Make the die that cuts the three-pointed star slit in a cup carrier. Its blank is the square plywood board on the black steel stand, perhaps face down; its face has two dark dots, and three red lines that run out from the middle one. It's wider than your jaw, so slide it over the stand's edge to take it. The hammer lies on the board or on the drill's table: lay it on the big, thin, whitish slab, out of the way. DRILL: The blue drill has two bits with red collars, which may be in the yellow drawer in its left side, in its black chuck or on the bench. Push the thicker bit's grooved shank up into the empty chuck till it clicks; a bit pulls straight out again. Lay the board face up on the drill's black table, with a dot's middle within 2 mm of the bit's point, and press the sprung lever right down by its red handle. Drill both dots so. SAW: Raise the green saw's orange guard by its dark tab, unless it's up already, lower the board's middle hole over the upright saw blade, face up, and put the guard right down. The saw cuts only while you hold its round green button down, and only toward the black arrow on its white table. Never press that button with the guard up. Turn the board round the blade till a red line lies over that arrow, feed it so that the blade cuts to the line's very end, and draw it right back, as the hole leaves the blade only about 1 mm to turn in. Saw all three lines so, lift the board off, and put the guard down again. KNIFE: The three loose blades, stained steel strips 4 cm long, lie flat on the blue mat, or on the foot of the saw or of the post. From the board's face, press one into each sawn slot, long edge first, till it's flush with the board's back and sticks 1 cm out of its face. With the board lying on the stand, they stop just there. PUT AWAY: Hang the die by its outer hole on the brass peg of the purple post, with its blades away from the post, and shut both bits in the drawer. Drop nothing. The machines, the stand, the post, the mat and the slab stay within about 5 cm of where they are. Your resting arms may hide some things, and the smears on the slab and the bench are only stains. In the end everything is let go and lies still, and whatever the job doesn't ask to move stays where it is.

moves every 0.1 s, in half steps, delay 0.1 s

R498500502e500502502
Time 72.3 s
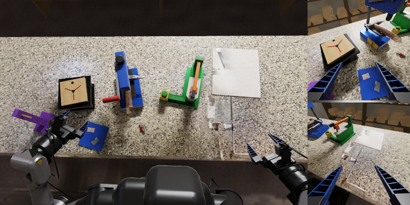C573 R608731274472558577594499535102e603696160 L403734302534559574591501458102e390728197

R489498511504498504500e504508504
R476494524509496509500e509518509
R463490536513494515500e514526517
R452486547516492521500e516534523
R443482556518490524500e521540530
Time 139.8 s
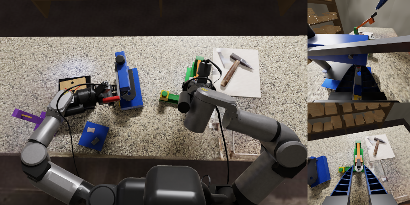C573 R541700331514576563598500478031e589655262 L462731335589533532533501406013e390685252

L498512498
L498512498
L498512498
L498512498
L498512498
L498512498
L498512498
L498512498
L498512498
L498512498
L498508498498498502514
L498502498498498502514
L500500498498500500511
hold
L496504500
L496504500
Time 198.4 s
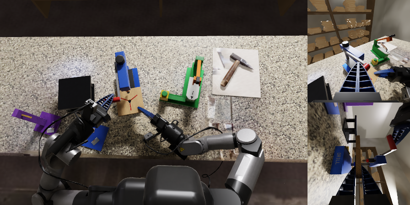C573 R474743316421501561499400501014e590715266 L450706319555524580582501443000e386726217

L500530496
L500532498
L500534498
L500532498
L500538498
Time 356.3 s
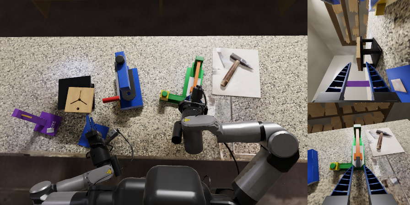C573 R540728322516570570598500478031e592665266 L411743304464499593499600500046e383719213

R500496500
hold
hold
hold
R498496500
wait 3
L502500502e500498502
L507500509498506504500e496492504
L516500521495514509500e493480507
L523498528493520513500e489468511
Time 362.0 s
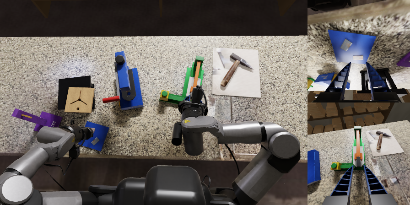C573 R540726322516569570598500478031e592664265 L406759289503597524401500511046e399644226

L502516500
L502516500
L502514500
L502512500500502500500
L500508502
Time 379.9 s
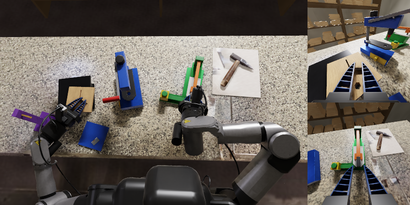C573 R540726322516569570598500478031e592664265 L405738325553524581584501445019e388729206

L500514498
L500514498
L498514498
L498514498
L500514498
L500514498
L498514498
L498514498
L500514496
L500514496
L498514496
L498514496
L500514496
L500502496496500500522
L498490496496500500522
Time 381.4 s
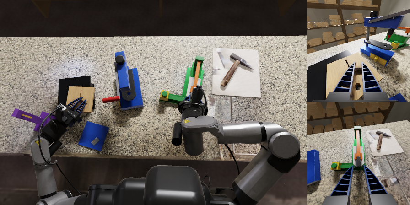C573 R540726322516569570598500478031e592664265 L405738326553524581584500445023e388729207

L498490498498500502513
L500492498
L500496498
L496494496
L496492496
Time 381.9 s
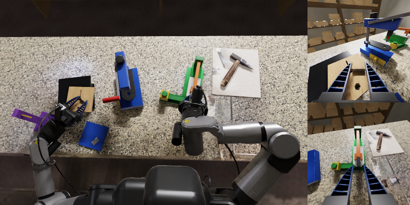C573 R540726322516569570598500478031e592664265 L405736325553525581584500445040e388727206

L495490490
L493486487
L491486485
L491486485
L495492490
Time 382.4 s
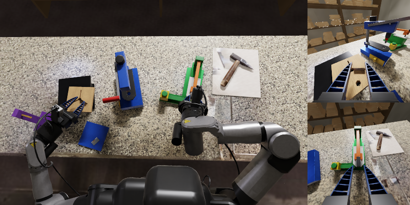C573 R540726322516569570598500478031e592664265 L403732323553525581584500446040e387726204

L498498496
hold
hold
L504502500498502500500e496496502
L516500501492506497500e491484507
L532498501485508493500e483470514
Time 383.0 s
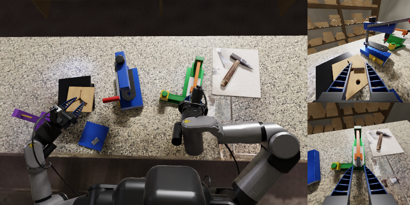C573 R540726322516569570598500478031e592664265 L404732322554525580583499445040e386724204

L548496502477512492500e476454520
L562498500469514489500e472438527
L572504495463514489500e471426533
L575512487455512490500e475414536
L572522477447508491500e480404542
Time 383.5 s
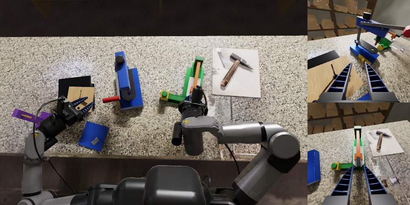C573 R540726322516569570598500478031e592664265 L418731321564539566576475440040e380709211

L565532470439504494500e488394547
L557540461434498498500e499388550
L544542454432492502500e509386551
L529546449430484506500e521388550
L513548447431476512500e533390549
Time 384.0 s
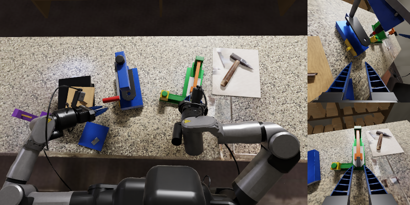C573 R540726322516569570598500478031e592664265 L433741311565569534576441474040e381680224

L499540446435470516500e542394546
L489542445439466518500e550402544
L473530450448462521500e556410537
L470520457454460522500e557422533
L466516461460462524500e557434529
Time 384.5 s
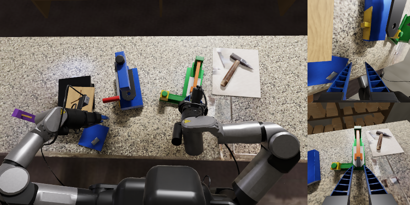C573 R540726322516569570598500478032e592664265 L431749299548587512584451525040e391658233

L467510469470466521500e552446523
L471506473476470518500e546458518
L476502480483478514500e533472511
L487500491491488509500e521484506
L493500495496494504500e508494501
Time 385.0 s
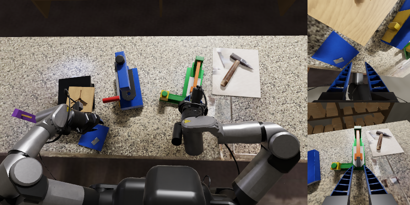C573 R540726322516569570598500478032e592664265 L424750292531595501578473557040e402646239

hold
hold
hold
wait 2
L475522466487494509500e509496509
L431554402462480526500e528488525
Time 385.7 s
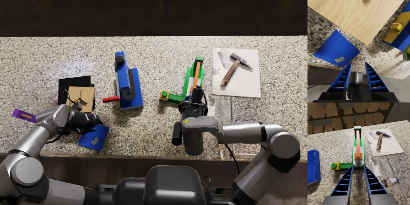C573 R540726322516569570598500478032e592664265 L423751291530595500578476558040e403645239

L419556381457476530500e535488531
L455528430475488516500e520494518
L488506481492498505500
hold
hold
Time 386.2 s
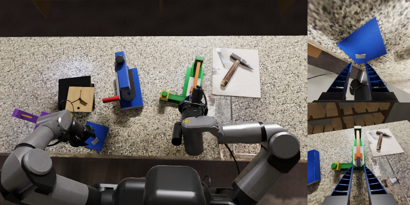C573 R540726322516569570598500478032e592664265 L412758275517597482573500569040e408644243

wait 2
L502508502500500500508
L502516504500500500508
L503518506500498500505
L500510504
L500510504
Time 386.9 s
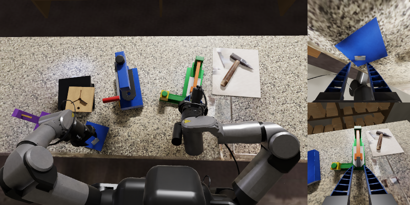C573 R540726322516569570598500478032e592664265 L413761275516597482572501569047e408645245

L503512506
L502514504
L502512504
L500508504
L500508504
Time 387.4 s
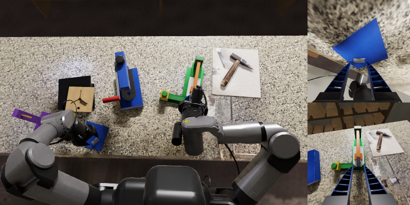C573 R540726322516569570598500478032e592664265 L413763276516597482572501569047e408646247

L502510504
L502506502
L500506500
L500508500
L500508500
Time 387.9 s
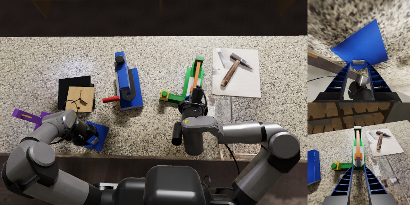C573 R540726322516569570598500478032e592664265 L413765277516597482572500569048e408647248

L502508500
L502508500
L502508500
L502510498
L502510498
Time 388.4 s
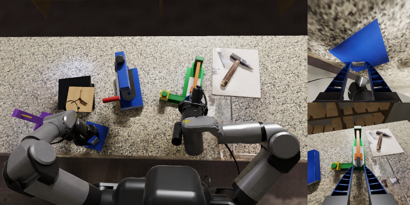C573 R540726322516569570598500478032e592664265 L413767277517597482572500570048e407648249

L502510498
L502506498
L500504498
L500504498
L502504498
L500504498
L500504498
L500504498
L500504498
L500504498
L500504498
L500504498
L500504498
L502504498
L502504498500498500495
L500504498500498500495
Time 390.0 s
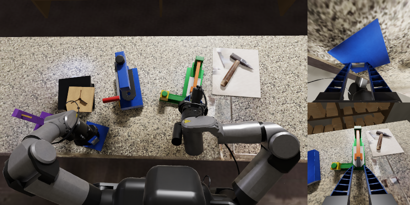C573 R540726322516569570598500478032e592664265 L414768277516597482572500569047e407649250

L500504498500500500493
L500502496500500500493
L500502496500500500493
L499500494500500498493
L502498496500500498493
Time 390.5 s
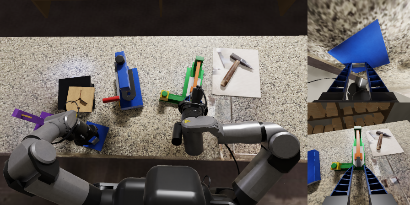C573 R540726322516569570598500478032e592664265 L413768277517597483571500570039e407648250

L502500496500500500495
L502500498500500500495
L500494500500500500506
L498488502
L498486504
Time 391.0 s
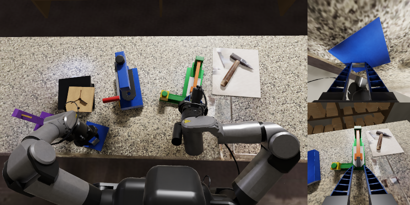C573 R540726322516569570598500478032e592664265 L414767276517597482571500570039e407648249

L498486504
L498488502
L498488502
L498488502
L498488500
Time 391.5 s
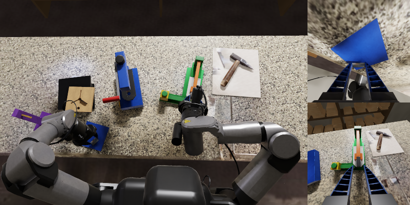C573 R540726322516569570598500478032e592664265 L413764277517597482571500570039e408646247

L498482496
L497474494
L500482496
L500482496
L497476492
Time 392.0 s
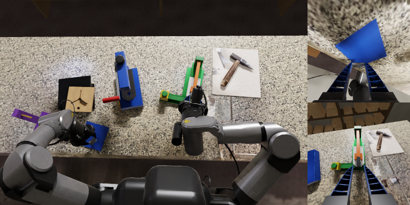C573 R540726322516569570598500478032e592664265 L413760276517597483571500570039e408644245

L497480494
L500492498
hold
hold
hold
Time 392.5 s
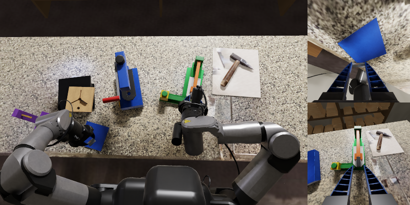C573 R540726322516569570598500478032e592664265 L412757275517597483571500570039e408643242

L512498517508504497500e502498496
L534492559528510493500e503492490
L557480611551516489500e504486482
L567462638563518490500e506484475
L563446639566516492500e506484473
L553440614556512497500e504486476
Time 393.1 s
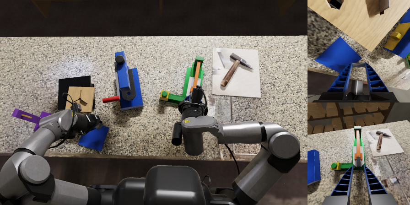C573 R540726322516569570598500478032e592664265 L423752298523596517578471556039e409640239

L531456569536506499500e503490484
L515480529514504499500e501496494
L503496506
hold
hold
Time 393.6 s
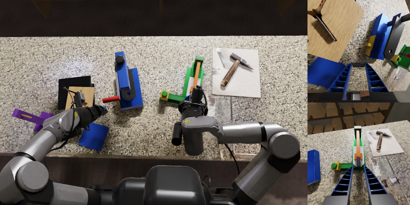C573 R540726322516569570598500478032e592664265 L429745311526590536579459545039e409639236

hold
L498500502502500500500e498500498
L501502508506502499500e492504499
L506502518514506499500e484510496
L511500527520510498500e473518494
L511498533524510498500e467524493
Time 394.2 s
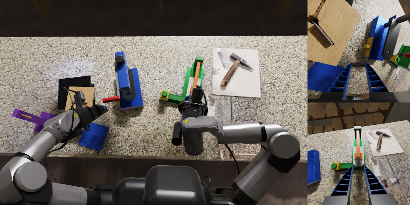C573 R540726322516569570598500478032e592664265 L429745313527587541581456540039e407640236

L512494541530512499500e461530492
L512492545534512499500e457536490
L511488549538510500500e453542488
L507484550540506502500e453548486
L502480548543506506500e452554484
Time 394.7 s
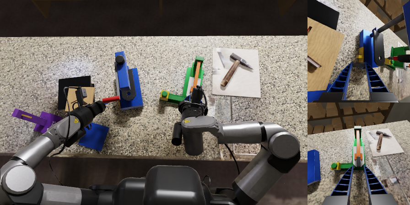C573 R540726322516569570598500478032e592664265 L431743325531571563584449517039e397649233

L494476545545502510500e450562483
L484474540543494510500e450570481
L477470534539490512500e456572480
L469468531538486517500e462574479
L460470522536482519500e466578479
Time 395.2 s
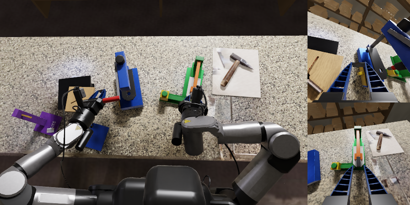C573 R540726322516569570598500478032e592664265 L426735336521545587591458500039e385666229

L451478511530478519500e470580477
L450478503524476520500e476580478
L443484493518472522500e482578478
L438496482512470521500e488578477
L441500475508472519500e492574479
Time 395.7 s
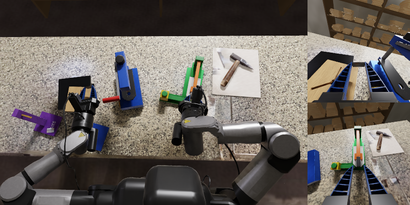C573 R540726322516569570598500478032e592664265 L412730338493525597597477513039e379686223

L443504469504472518500e498570478
L447510465499472516500e500566482
L452512462495474514500e505560486
L460514463493476511500e505552487
L469516467493480509500e507544489
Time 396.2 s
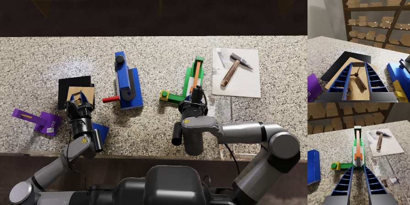C573 R540726322516569570598500478032e592664265 L397732329466522591593494536039e379702219

L477514472493486507500e507534491
L484510479494490505500e505524491
L489506487498494502500e504516496
L497504494e502506498
hold
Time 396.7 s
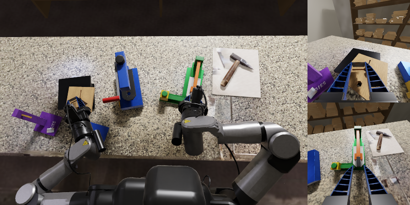C573 R540726322516569570598500478032e592664265 L392734324456524587589500545039e380709217

hold
hold
hold
L500504500
L498506500
L498510500
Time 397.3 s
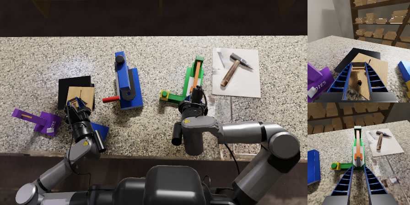C573 R540726322516569570598500478032e592664265 L393735324456523587589500545039e380709216

L498512500
L498512500
L498510500
L498508500
L500508500
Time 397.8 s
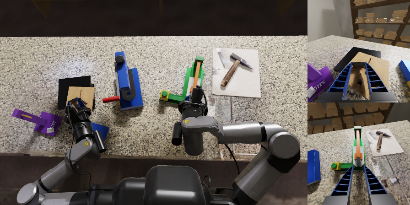C573 R540726322516569570598500478032e592664265 L392737324456523587589500546039e380710216

L500506500
L500504500
hold
L500504498
L500504498
L500504498
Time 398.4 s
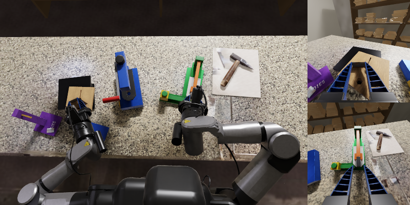C573 R540726322516569570598500478032e592664265 L392737324456523587589500545039e380711216

L500504496
L500504496
hold
L502502498
hold
